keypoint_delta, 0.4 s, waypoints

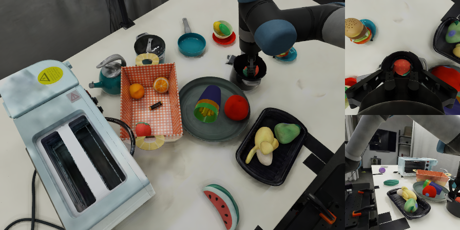R 271 608 496, 27 96 -5, -17 0 -99, 40. Camera 677, 0 89 46, 100 0 0

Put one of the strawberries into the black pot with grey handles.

R501500500502501515496501485
